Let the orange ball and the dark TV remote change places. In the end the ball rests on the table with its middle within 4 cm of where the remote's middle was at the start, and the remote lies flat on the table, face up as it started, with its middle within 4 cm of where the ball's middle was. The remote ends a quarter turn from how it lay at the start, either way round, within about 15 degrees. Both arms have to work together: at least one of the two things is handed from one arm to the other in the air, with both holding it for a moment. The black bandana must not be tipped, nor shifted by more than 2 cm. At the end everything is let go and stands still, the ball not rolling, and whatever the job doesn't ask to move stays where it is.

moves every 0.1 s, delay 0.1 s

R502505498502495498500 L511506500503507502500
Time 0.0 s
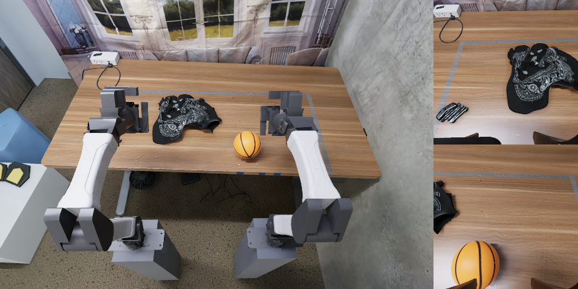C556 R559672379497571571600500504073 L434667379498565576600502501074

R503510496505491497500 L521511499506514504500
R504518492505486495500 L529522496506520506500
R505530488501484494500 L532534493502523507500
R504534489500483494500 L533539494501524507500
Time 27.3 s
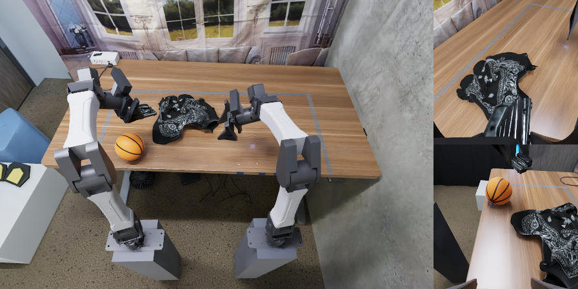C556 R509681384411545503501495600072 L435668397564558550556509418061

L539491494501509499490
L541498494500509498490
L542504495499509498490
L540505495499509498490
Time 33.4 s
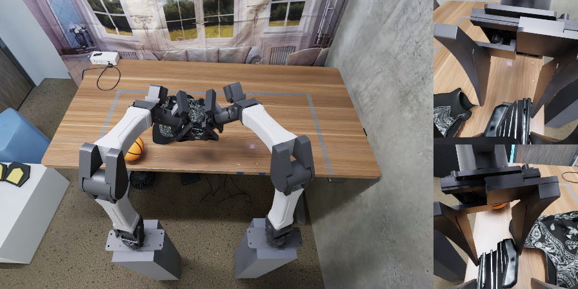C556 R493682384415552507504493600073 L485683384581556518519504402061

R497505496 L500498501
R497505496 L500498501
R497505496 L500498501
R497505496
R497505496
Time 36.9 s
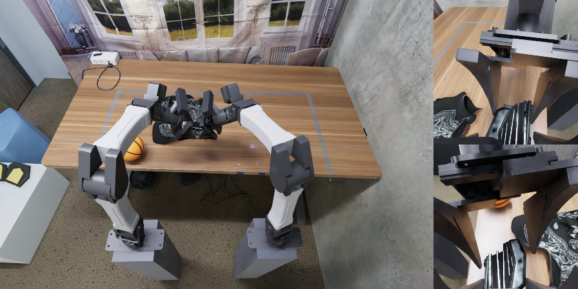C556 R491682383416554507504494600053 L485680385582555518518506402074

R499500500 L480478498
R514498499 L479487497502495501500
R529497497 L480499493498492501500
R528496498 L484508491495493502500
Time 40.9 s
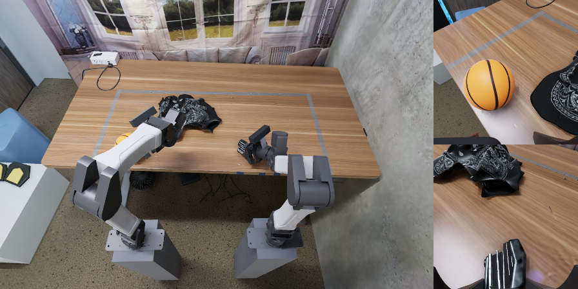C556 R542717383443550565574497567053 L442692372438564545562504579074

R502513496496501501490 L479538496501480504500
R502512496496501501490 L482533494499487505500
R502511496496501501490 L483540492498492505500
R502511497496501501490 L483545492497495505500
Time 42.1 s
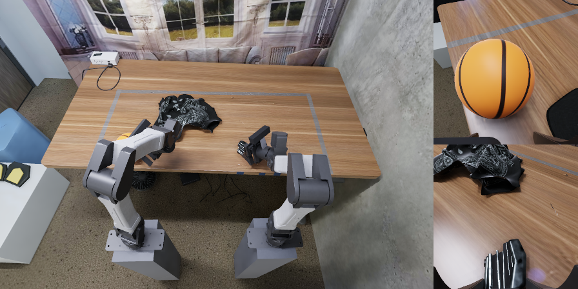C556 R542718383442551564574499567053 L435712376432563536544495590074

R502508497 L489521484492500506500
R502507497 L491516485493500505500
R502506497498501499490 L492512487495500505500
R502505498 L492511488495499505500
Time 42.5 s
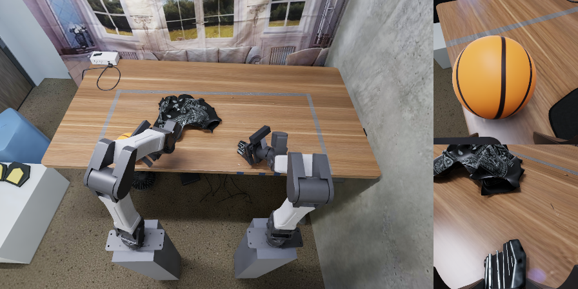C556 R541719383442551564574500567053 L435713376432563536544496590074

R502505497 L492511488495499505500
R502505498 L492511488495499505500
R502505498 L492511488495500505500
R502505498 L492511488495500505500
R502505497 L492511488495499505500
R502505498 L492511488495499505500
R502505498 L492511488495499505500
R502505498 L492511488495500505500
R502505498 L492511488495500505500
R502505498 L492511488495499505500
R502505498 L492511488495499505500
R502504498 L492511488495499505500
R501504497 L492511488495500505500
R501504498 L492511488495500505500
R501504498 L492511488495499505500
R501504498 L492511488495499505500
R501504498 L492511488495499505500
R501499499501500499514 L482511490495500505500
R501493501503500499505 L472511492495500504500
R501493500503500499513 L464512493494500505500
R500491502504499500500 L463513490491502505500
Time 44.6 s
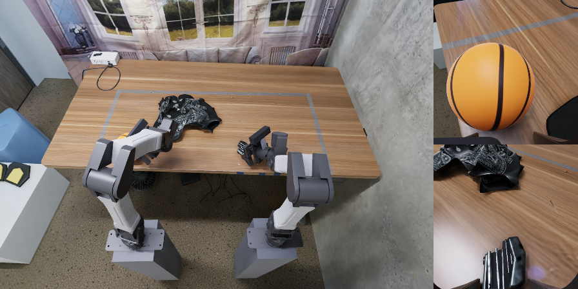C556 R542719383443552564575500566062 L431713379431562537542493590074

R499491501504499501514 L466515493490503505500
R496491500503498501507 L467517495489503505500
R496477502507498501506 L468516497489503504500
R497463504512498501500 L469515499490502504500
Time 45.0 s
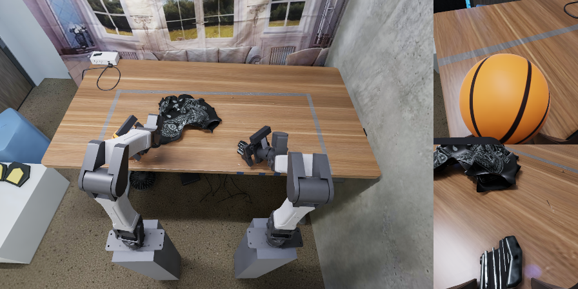C556 R543719383445552565576499566073 L421712384431561538542492590074

R499449504514498500500 L472516499490502503500
R502439504515498500500 L475516500490502503500
R504442505513498500500 L480514500492502502500
R507440503511498501500 L481514500493502502500
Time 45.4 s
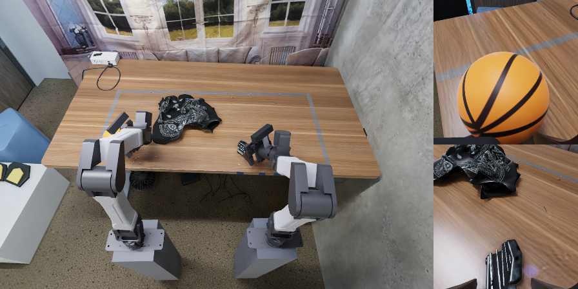C556 R544712381445551566576497565073 L412713387430561537543495590074

R508436498509497501500 L482514499493502502500
R508433493509496501500 L481515499492501502500
R508430493510495501500 L483515499492501502500
R508431492509495501500 L485515499493501502500
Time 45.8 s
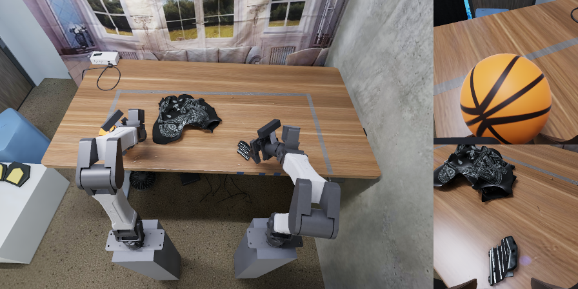C556 R548702376446555564577502563073 L406713389430561537544495590074

R509432491508495501500 L486516497494500502500
R504444498511495500500 L490516495493500501500
R499462504512495500500 L489516495493500501500
R495480503509495501500 L487516496494500501500
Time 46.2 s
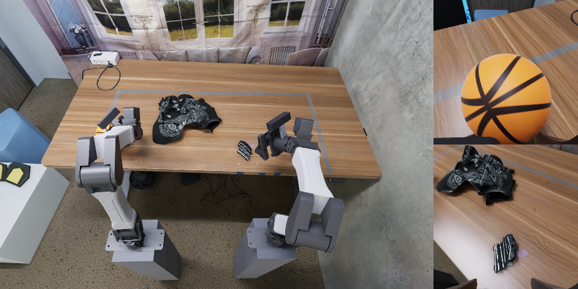C556 R552690373446557562577504564073 L402713392431561538545496589074

R495484502507496501500 L485516496494499501500
R495484502507496501500 L485516497493499501500
R495484502507497502500 L489516497494500501500
R495483502507497502500 L492516496494500501500
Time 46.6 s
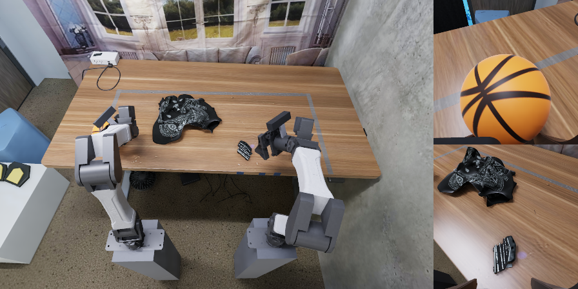C556 R552689373445557562576503565073 L398713393430561537544496589074

R495484502507497502500 L502514487494500501500
R495484502507497502500 L509511479493499501500
R495484502507497502500 L520505474494499502500
R495484502507497502500 L529498470495499502500
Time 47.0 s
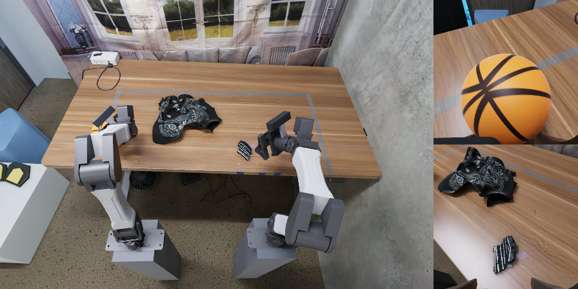C556 R552689373445557562576503565073 L398713392431562537545498589074

R495484502507497502500 L529485475498498502500
R496485502507497501500 L523477479500496502500
R498487501505498500500 L517472485502495503500
R499491501504499500500 L511476494504496503500
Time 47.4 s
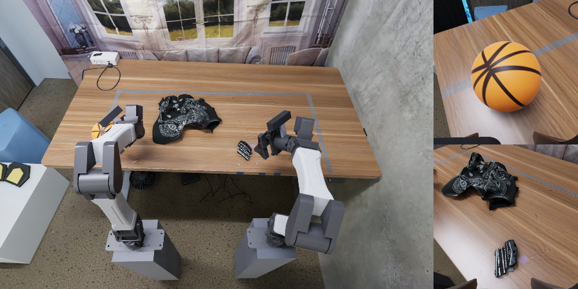C556 R551687373443554562575503566073 L408707386432564536547501588074

R500493502 L509474496504496503500
R501493502 L508478491501496503500
R501493502 L509480490501497503500
R501493502 L508481492502497503500
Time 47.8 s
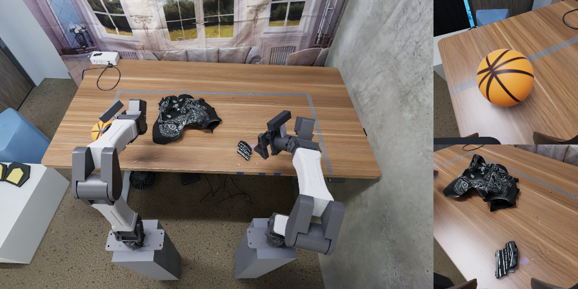C556 R551687373442553562574503567073 L412698385432563536546499589074

R500494502 L506484492501497503500
R500494502 L504488493501497503500
R501494501 L503491494501497503500
R500495501 L502494494500498503500
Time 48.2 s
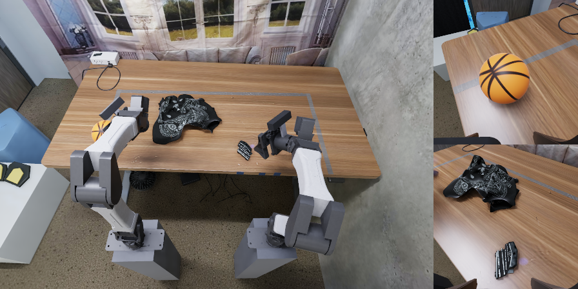C556 R551687373442553562574502567073 L414693384431563537546498589074

R500495501 L500500494499498503500
R500495501 L499505493498498503500
R500495501 L498509492497498503500
R500495501 L498510491496498503500
R500495501 L498510491496498503500
R500496501 L498510491496498503500
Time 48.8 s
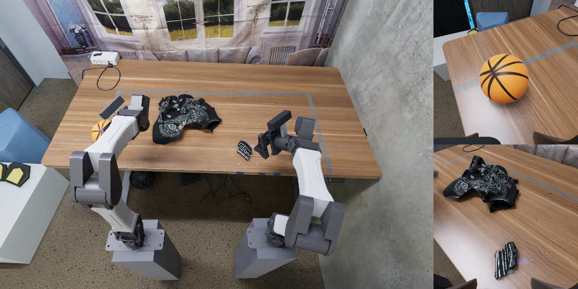C556 R551686373442552563574502567073 L415691384431563537546497589074

R500497501 L498510491496498503500
R500498501 L498510491496498503500
R500498501 L499510492496498502500
R500498501 L499510493496499502500
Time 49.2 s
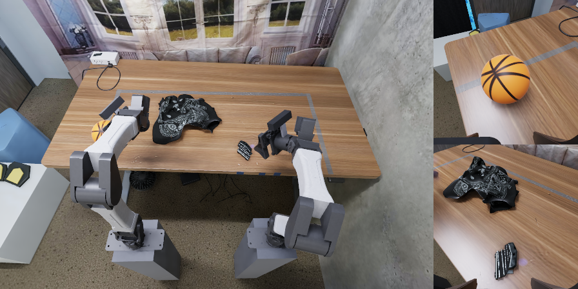C556 R551686373442552563574501567073 L415691384430562536545498589074

R500498501 L500510495497500501500
R500498501 L500510496497500501500
L500510496497500501500
L500510496497500501500
L500510496497500501500
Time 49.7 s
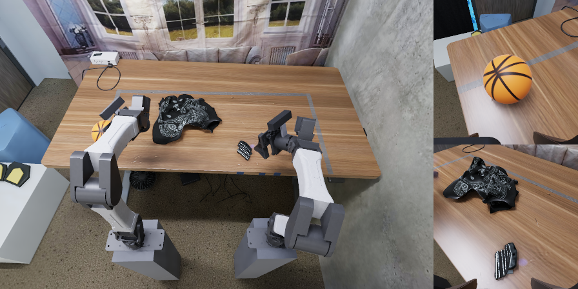C556 R551686373442552563574501567073 L414691383430562535544499590074

L500510496497500501500
L500510496497500500500
L501510496497500500500
L501510496497500500500
L501510496497500500500
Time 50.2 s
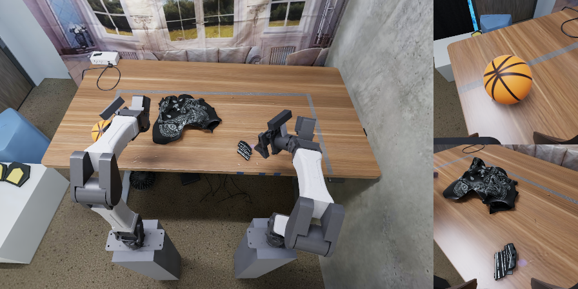C556 R551685373443552563574501567073 L414691383429561535544499590074

L501510496497501500500
L501510496497501500500
L500509497497501500500
L501507498
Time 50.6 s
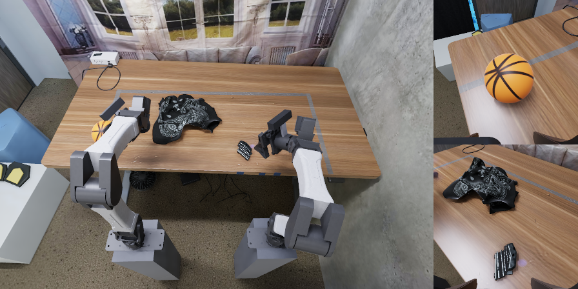C556 R551685373443552563574501567073 L414692382429562535544500590074

L501507498
L501507498
L501507498
L501507498
L501507498
L501505499
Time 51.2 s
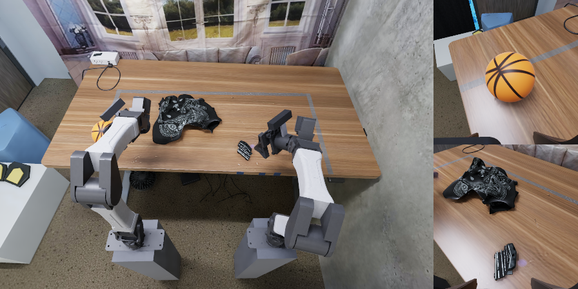C556 R551685373443552563574501567073 L414693382429562534544500590074

done
